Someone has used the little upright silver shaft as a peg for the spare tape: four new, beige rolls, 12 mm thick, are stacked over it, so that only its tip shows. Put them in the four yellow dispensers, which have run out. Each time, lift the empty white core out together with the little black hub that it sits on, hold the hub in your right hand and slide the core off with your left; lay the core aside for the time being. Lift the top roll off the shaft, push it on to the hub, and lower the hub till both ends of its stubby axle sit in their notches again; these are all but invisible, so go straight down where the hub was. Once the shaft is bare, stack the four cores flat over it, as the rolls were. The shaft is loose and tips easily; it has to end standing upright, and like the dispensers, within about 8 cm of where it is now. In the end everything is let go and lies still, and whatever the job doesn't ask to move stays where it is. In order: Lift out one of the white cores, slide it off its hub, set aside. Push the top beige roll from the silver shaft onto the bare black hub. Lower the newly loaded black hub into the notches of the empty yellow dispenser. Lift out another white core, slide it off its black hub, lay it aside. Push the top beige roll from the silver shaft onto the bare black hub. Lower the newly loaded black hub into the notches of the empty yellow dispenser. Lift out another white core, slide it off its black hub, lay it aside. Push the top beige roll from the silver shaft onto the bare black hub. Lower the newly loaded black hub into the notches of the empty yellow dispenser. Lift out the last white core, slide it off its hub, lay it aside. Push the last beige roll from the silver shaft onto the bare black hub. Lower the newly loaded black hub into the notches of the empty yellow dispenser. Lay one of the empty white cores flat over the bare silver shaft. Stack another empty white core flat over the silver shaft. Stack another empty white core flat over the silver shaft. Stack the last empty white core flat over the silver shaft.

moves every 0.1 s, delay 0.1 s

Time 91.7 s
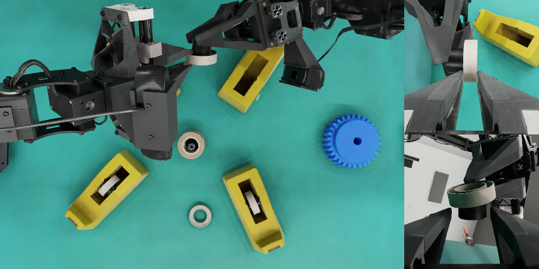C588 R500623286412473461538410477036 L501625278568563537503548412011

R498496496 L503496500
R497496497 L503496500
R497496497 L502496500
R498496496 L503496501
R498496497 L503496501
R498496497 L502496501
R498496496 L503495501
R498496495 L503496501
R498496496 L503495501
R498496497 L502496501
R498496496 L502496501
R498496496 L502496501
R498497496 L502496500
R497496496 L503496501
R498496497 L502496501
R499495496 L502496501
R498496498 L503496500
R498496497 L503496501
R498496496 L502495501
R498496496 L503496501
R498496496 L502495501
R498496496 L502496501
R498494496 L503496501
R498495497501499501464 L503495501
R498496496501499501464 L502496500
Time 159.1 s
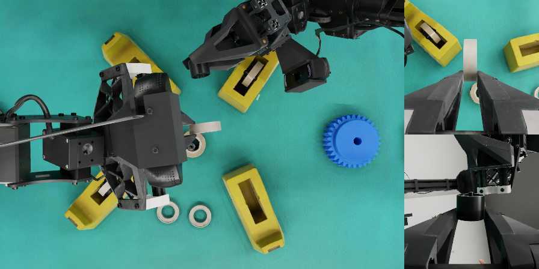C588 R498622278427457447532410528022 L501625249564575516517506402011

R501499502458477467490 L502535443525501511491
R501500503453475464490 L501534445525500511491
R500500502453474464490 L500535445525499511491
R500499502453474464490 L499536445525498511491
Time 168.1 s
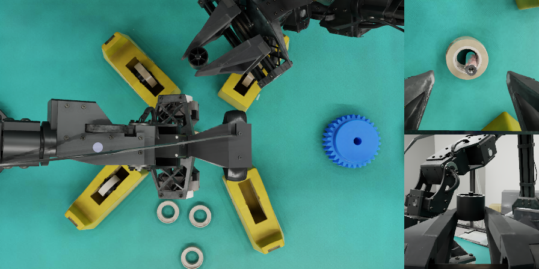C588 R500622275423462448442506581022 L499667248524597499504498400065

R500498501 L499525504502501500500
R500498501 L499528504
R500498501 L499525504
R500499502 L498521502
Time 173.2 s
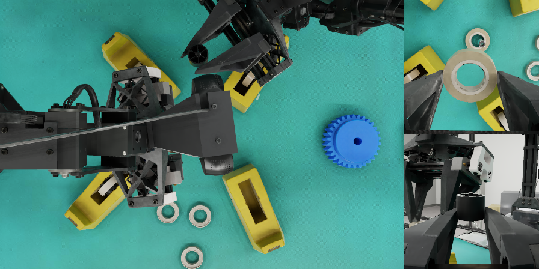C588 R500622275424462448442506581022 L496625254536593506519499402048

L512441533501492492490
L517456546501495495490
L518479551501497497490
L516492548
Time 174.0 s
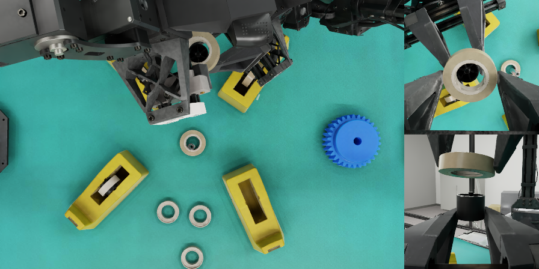C588 R500622275424462448442506581022 L503611277540591510527499404048

L504494502
L504494500
L503494501
L503494500
L503494500
L503494500
L504494501
L503494500
L503495500
L504496500
L503494500
L503494500
L503495500
L503494500
L503495500
L503495500
L504494500
L503496499
L503495500
L503494500
L503495500
L503494500
L503495500
L501496499
L499497497
L497499495500502500490
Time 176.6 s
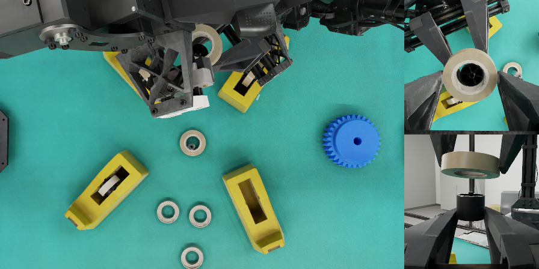C588 R500622275424462448442506581022 L504612278541591510527499404048

L494499494
L493496493
L495498495
L497498496501502498490
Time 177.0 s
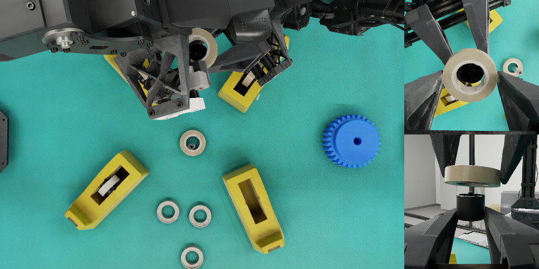C588 R500622275424462448442506581022 L502614277539592509527498404048

L498498495
L499500496
L499498496501501497490
L503497497501501497490
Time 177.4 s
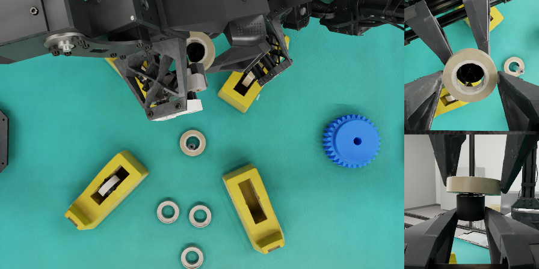C588 R500622275424462448442506581022 L502616277539592509526498404048

L505497499
L507495499
L507497499
L507498500500501501490
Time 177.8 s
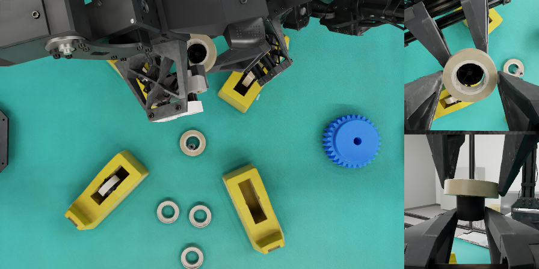C588 R500622275424462448442506581022 L502616277540591509526498404048

L507496499499501504490
L505496498498501507490
L504499499498501508490
L503500497498501509490
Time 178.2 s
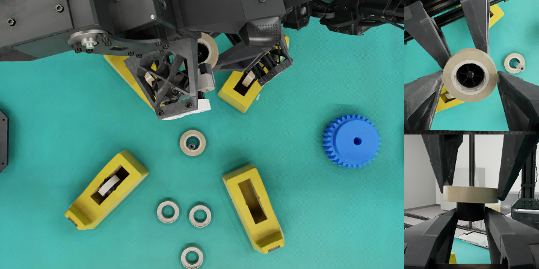C588 R500622276424462448442506581022 L503617277531595507526499404048

L502502498499501506490
L501502498499501504490
L501502498
L500502498500500501490
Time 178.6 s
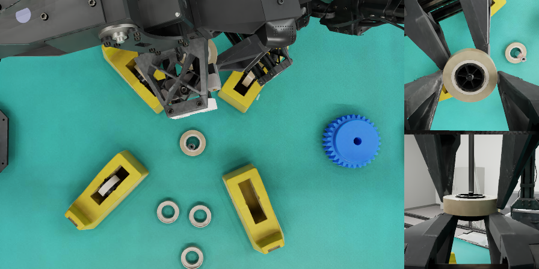C588 R500622276423462448442506581022 L502620277525597506526499404048

L499502497
L500503498
L499503497
R500498499 L500504497500501499490
R500498499 L499507498
L500500500500500500490
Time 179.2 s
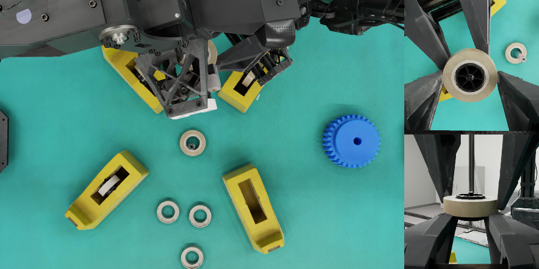C588 R500622276423463448442506581022 L502620277526596506526499404048

L500500500500500500490
L501500498
L501500498
R500498499 L501501498500501500516
L501501498500501500516
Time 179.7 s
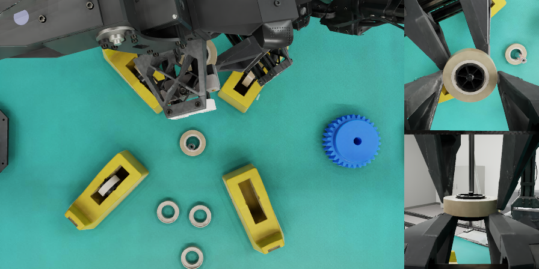C588 R500622276423463448442506581022 L502620277526596506526499404048

L501501498500501500514
L501499498
hold
L500500498
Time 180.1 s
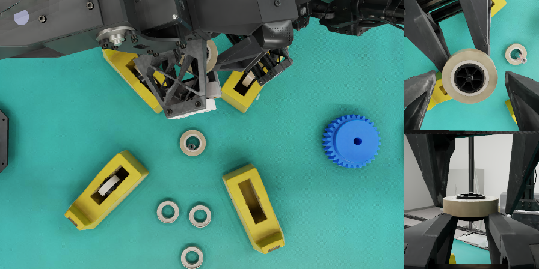C588 R500622275424462448442506581022 L502620277526596506526499404062

L501500498
L499491499501502497500
L497480498502503493500
L495474497502503490500
L492468497503503488500
R500501500511506507490 L488480493504502480500
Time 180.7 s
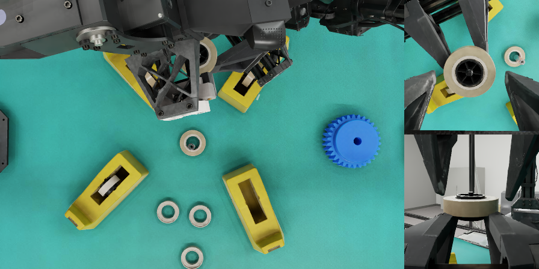C588 R500622275424462448442506581022 L501615276533594507523499403062

R501502498522511515490 L485491489505502473500
R502503499535518525490 L486500488506501469500
R502502500542522531490 L488504487506501470500
R502503499545524534490 L499512491504501482500
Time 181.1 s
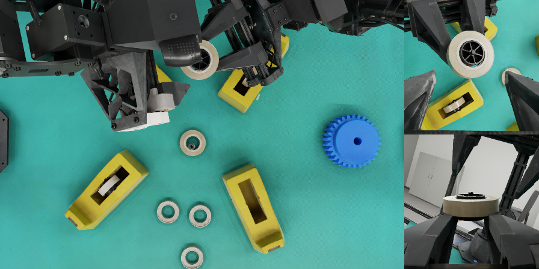C588 R499623276424462448464457583022 L497614274561578512523498403062

R502503499546525534490 L509516496502501492500
R502502500546525534490 L512516499
R501503501546524534490 L512513500
R501503500538520528490 L508509499
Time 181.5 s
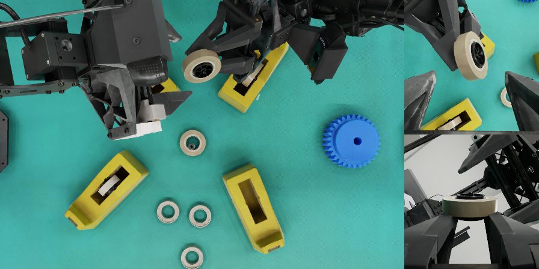C588 R498622278425461447518411541022 L500618274567573514522498403062

R500503502529516522490 L505505498
R500504501515509512490 L503503498
R500504501505504504490 L502503498
R500504501 L503502498
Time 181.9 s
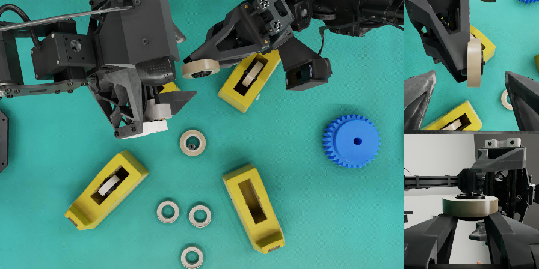C588 R498621279426461446540409512022 L501619274567573514522498403062

R500505502 L503502497
R500504500 L503503497
R500504502 L502502497
R500504501 L502502498
R500505501 L502502498
R500506501 L502502498
R500505500 L502503498
R500504502 L502502498
R500505501 L503501498
R501504501 L503502498
R500504500 L502502498
R500505501 L503502498
R500504501 L502501499
R500505502 L502501498
R500505501 L502502498
R500504500 L502502498
R500505501 L503502498
R500505501 L503501497
R500505501 L503502498
R500505501 L502503498
R501504501 L503501498
R500505500 L502503498
R500504500 L502502498
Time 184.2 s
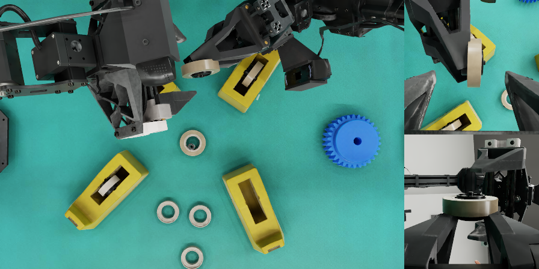C588 R498621279426460446540409512022 L500619274567573514522498403062

R500504500 L502502498
R500504500 L502501498500502499460
R500504501 L502499498501504498460
R500503501 L502498498501503498460
